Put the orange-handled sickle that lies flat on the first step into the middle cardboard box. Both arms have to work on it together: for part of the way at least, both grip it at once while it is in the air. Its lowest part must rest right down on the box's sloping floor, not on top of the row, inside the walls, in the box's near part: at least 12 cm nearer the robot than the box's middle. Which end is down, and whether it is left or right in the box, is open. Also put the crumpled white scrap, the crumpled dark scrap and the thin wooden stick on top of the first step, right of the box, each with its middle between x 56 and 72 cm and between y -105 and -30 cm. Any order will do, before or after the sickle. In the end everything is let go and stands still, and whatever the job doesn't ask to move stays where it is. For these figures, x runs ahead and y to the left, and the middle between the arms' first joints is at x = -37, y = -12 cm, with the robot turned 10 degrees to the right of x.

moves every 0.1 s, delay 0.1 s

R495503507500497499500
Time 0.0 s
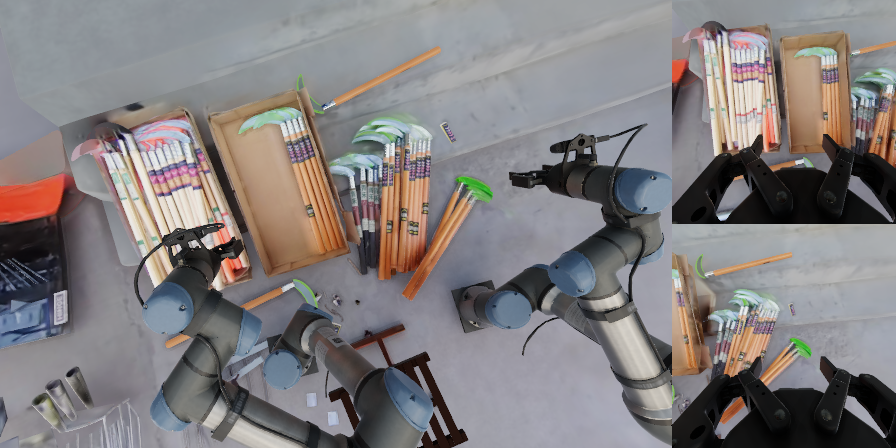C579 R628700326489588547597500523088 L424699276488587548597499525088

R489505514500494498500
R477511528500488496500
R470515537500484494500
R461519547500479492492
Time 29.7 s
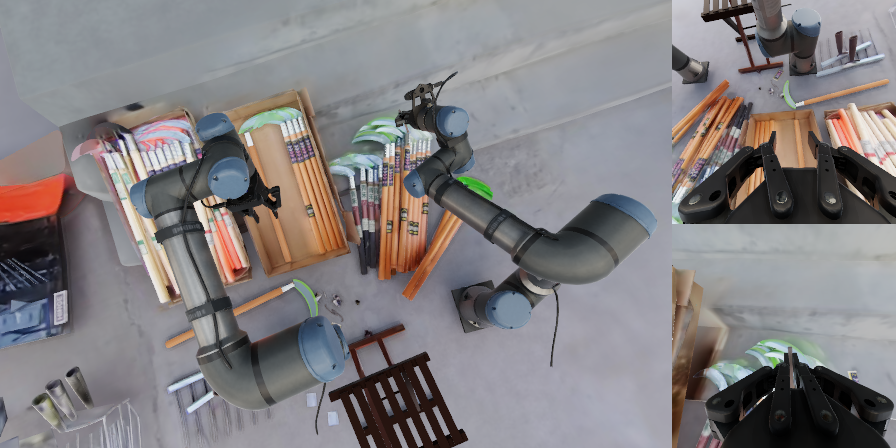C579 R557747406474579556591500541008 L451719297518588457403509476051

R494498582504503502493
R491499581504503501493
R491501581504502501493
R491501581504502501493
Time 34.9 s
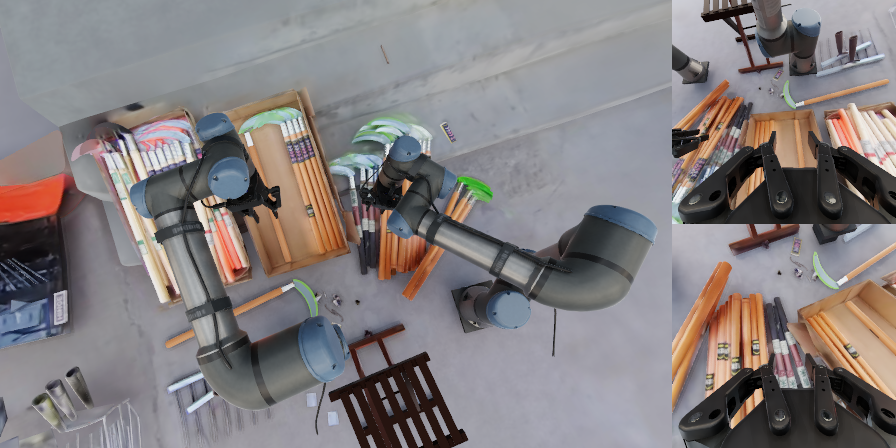C579 R533764312485594470401488510051 L451719297518588457403509476051

R477518441507468500500
R476518440507468500500
R476518440507468500500
R476519440507468500500
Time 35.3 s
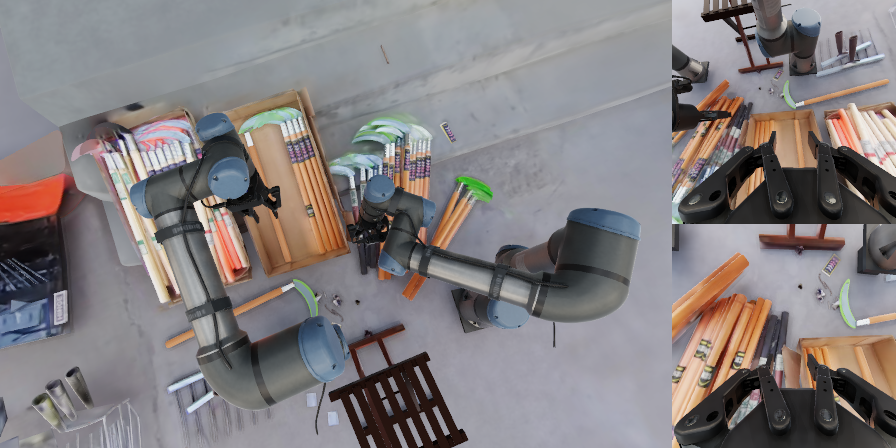C579 R523772287498597476407489464055 L451719297518588457403509476051

R476519439507469500500
R476522438507470500500
R475524437507471500500
R475533438506475500505
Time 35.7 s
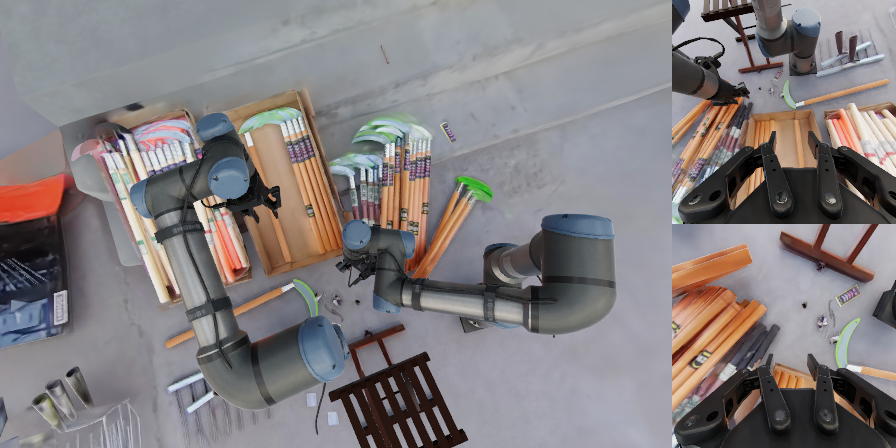C579 R515778267504599484425493434055 L451719297518588457403509476051

R475540438505478500505
R479548445503485500505
R482550452502489500500
R487547465501495499500
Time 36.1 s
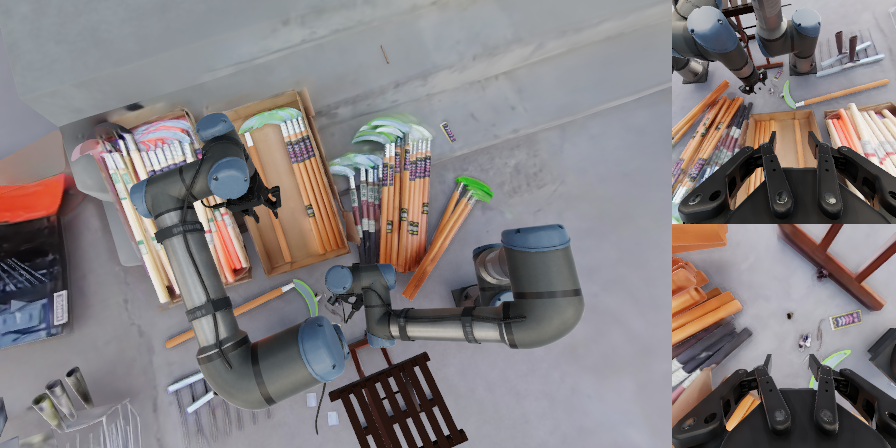C579 R506795244507599492446497416060 L451719297518588457403509476051

R489542472
R493531482
R494523486
R498512493
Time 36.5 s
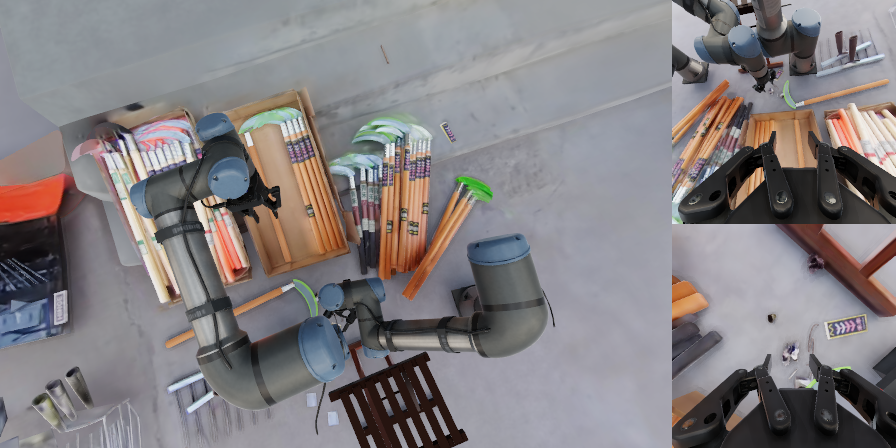C579 R503807236508599493447498415060 L451719297518588457403509476051

R500506497
hold
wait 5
R500503500500500500495
R500507500500500500495
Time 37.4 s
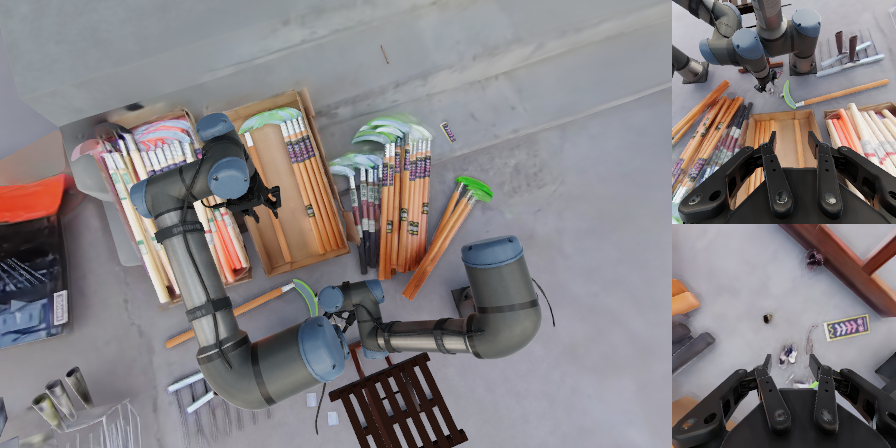C579 R503809235508599492447498415060 L451719297518588457403509476051

R501509500500500500491
R501509500
R501509500500500500494
R500510500
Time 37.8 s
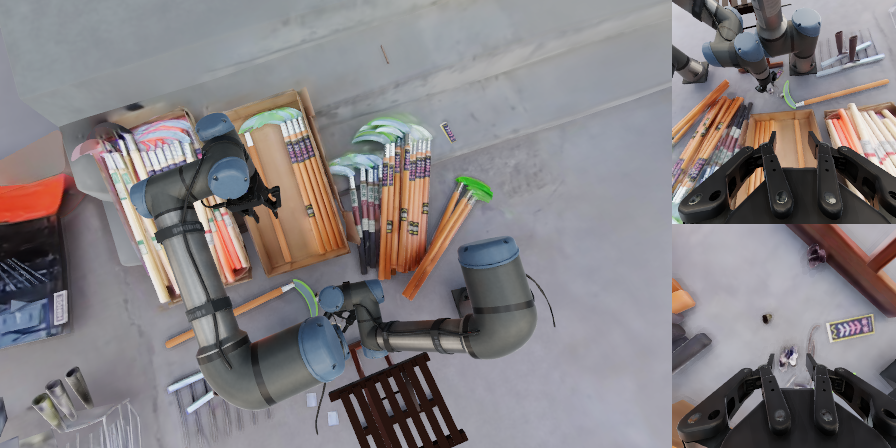C579 R503812235508599492447498415051 L451719297518588457403509476051

R500510500
R500509500
R501509500
R500509500
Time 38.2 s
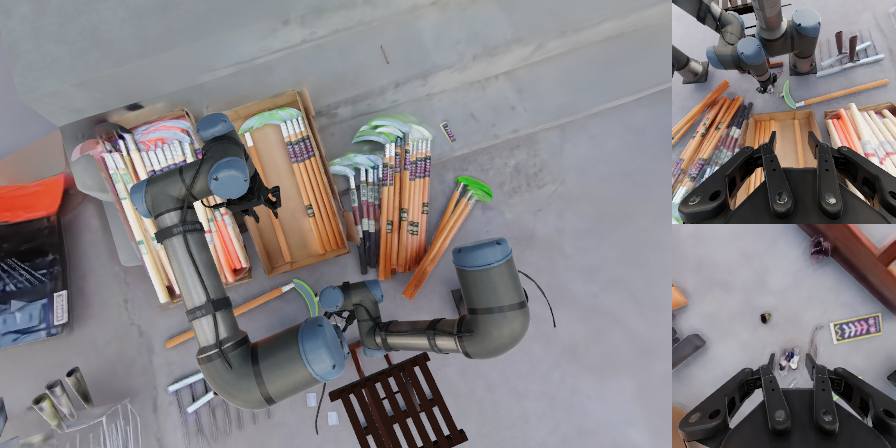C579 R503815235508599492447498415049 L451719297518588457403509476051

R500509500
R500508500
R500506500
R500505500
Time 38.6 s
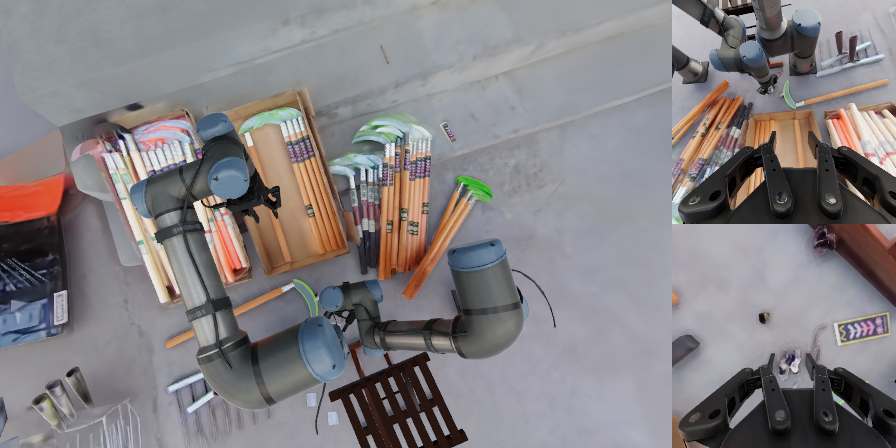C579 R503819235508599492447498415049 L451719297518588457403509476051

R500502500501500500460
R500501500501500500460
R500500500500500500460
R500500500500500500467
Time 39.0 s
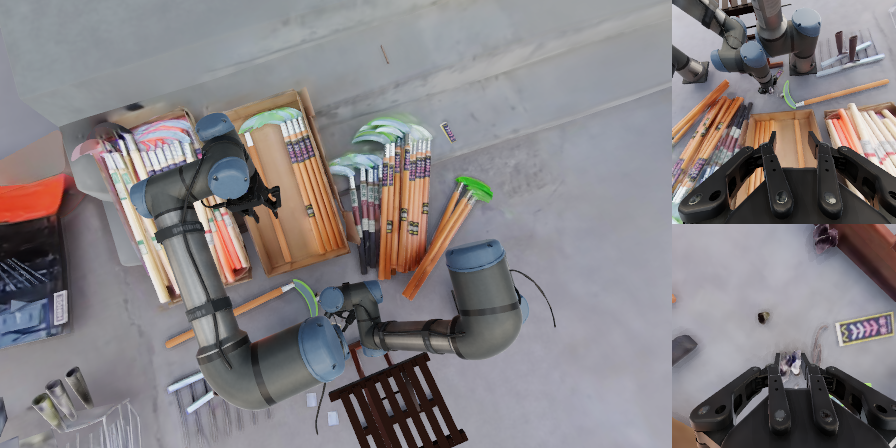C579 R503819235508599493447498415033 L451719297518588457403509476051

R500500500500500500467
R500500501500500500467
hold
hold
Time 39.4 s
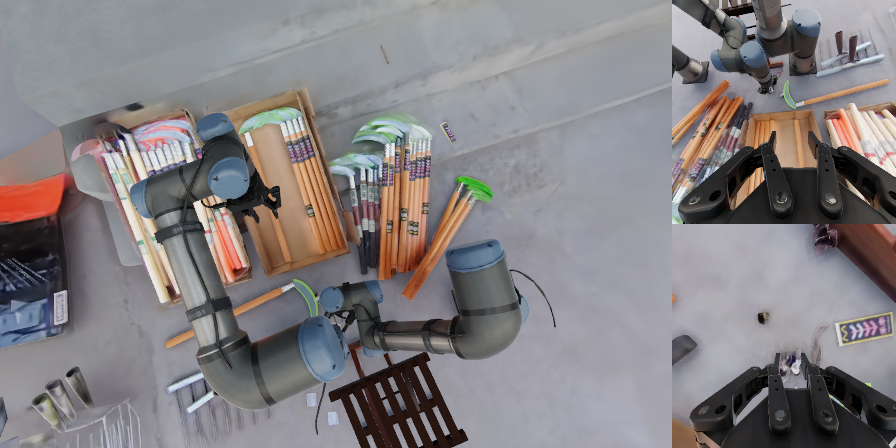C579 R503819235508599493447498415033 L451719297518588457403509476051

hold
hold
R501493503
R502486507
R502470513
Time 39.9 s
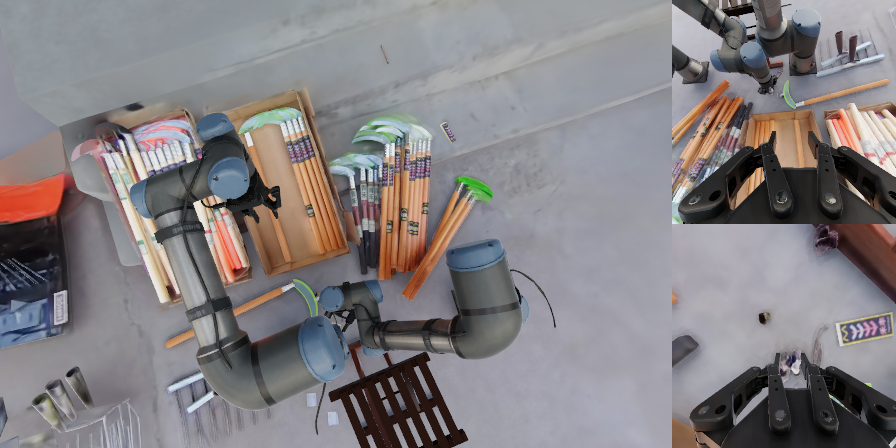C579 R503818235508599493447498415033 L451719297518588457403509476051

R503461518
R504446527500502501490
R506440534500503501490
R510437545498509501490
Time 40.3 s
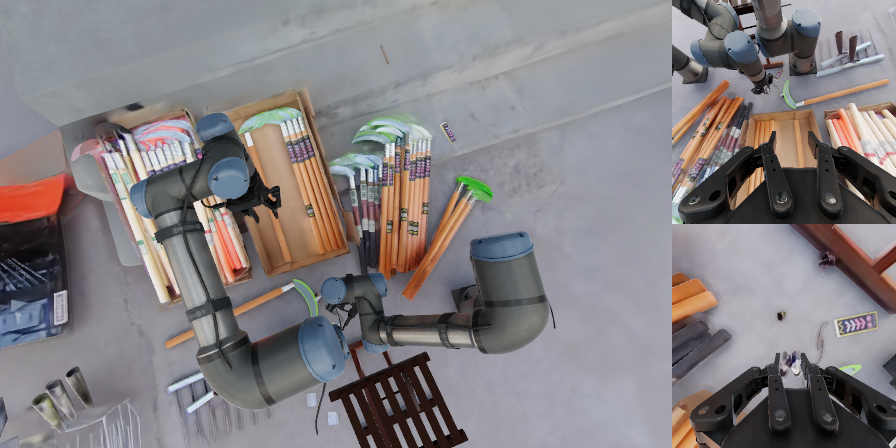C579 R505800245508599493446498416033 L451719297518588457403509476051

R513442551497513500490
R517452558496521500490
R518460560496525500490
R520469562495529501490
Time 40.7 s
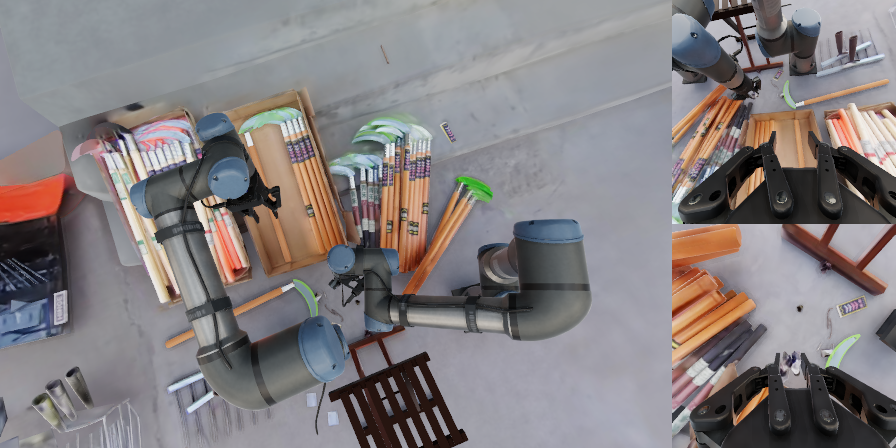C579 R511783265506599487428496431033 L451719297518588457403509476051

R519473561494530501490
R519477560494532501490
R518477559494532500490
R519477559494533500490
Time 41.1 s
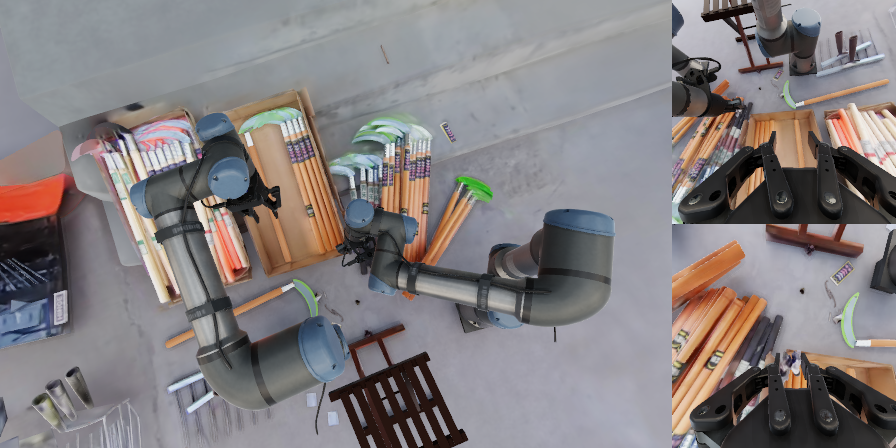C579 R518774287499598478407491465033 L451719297518588457403509476051

R518477559494532500490
R519478558494533500490
R518478558494533500490
R519478558494533500490
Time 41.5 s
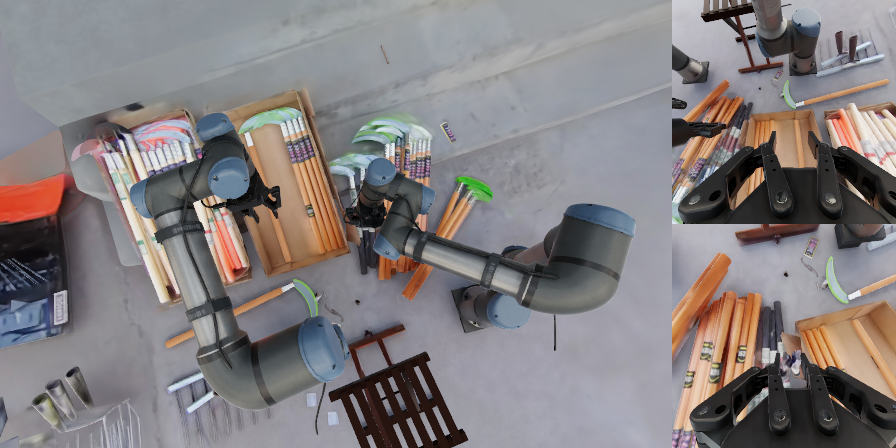C579 R525766309489596474401491507033 L451719297518588457403509476051

R518479559494532500490
R518480560495532501490
R517480561495532501490
R515481563495532502490
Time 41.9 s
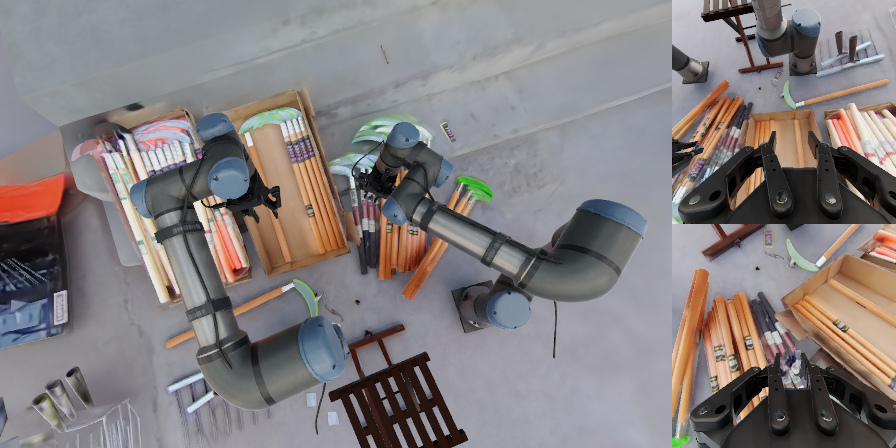C579 R532759331478594474412492547033 L451719297518588457403509476051

R514482564495532502490
R512485565496532502490
R511485566496532502490
R509487567497532503490
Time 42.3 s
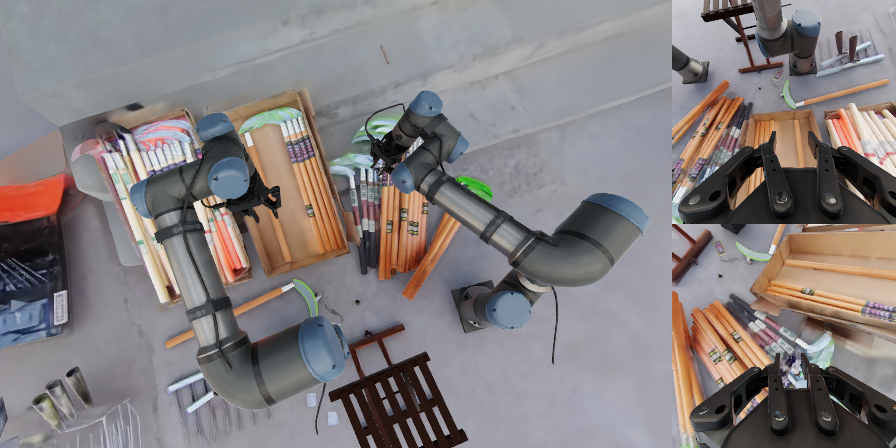C579 R536753354466592480438494578033 L451719297518588457403509476051

R508488568497532504490
R505491568498532504490
R504492569498531504490
R502494569499532504490
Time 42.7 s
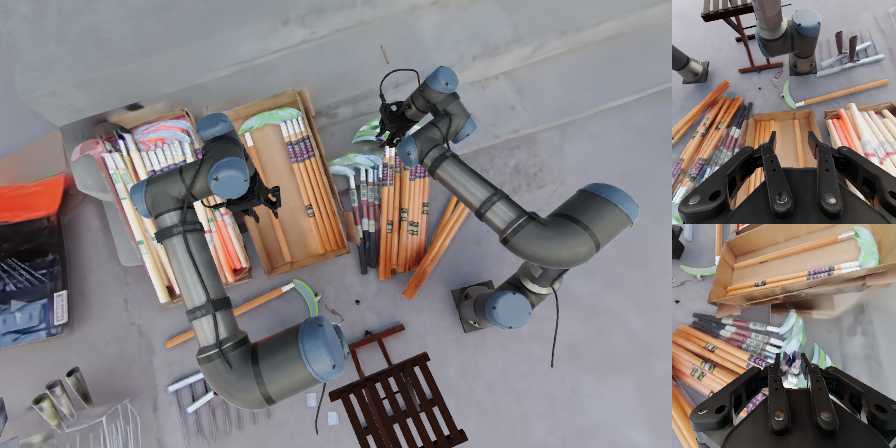C579 R538749379456590493475495597033 L451719297518588457403509476051

R501495569500532504490
R499497568500533505490
R498498567501532505490
R496499566501533506490
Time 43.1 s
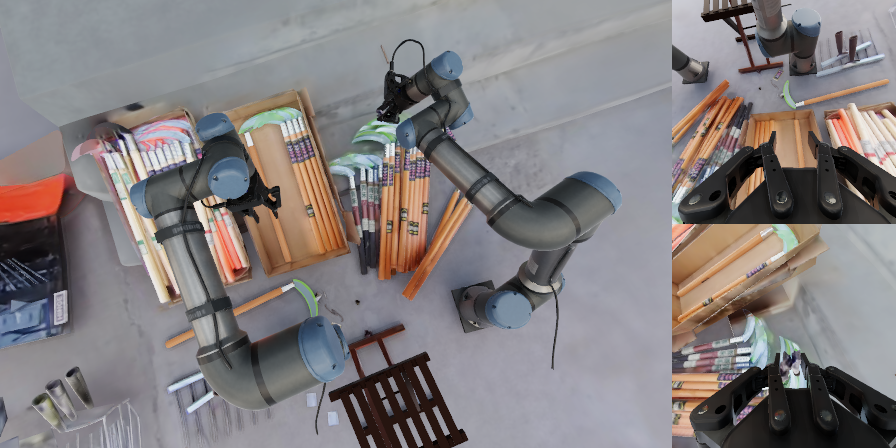C579 R538748404452587513516494599033 L451719297518588457403509476051

R495500566502533505490
R495501566501533506490
R496501566501533505490
R495502566501533506490
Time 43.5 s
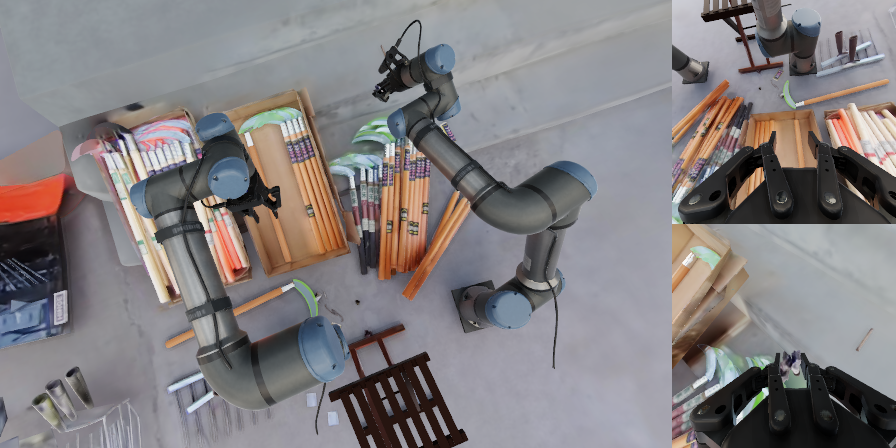C579 R536749425455584531551495586033 L451719297518588457403509476051

R495502567502533505490
R493506565502530505490
R494510564502528504490
R493521555501522504490
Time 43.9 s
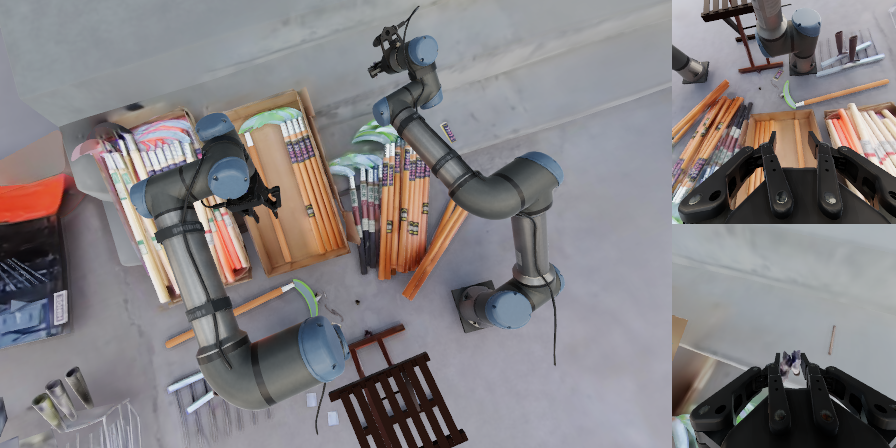C579 R534750453468580551583498555033 L451719297518588457403509476051

R492528548501517503490
R492532534500509502490
R493531525500505501490
R495525514
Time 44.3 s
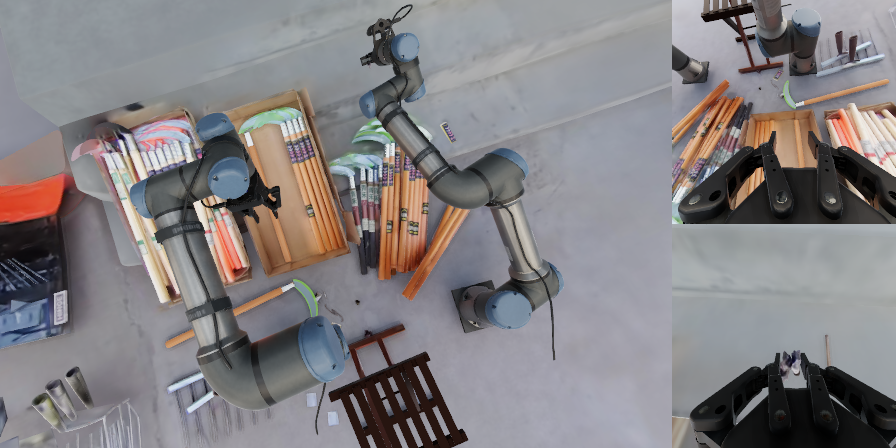C579 R531761467474579556591500542033 L451719297518588457403509476051

R497520510
R499510505
R500504503
hold
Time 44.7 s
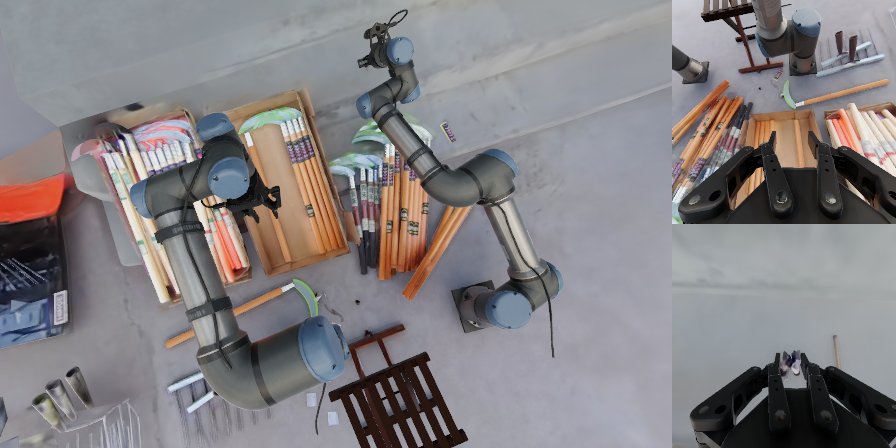C579 R530766469475579556591500541033 L451719297518588457403509476051

hold
hold
hold
R500500500500500500528
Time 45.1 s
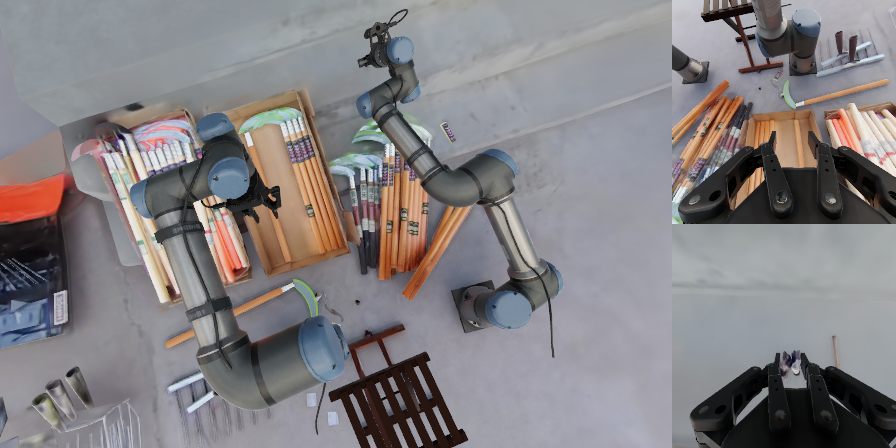C579 R530766470475579556591500541033 L451719297518588457403509476051

R500500500500500500528
R501493497500500500528
R502486494500500500519
R504473486500499500507
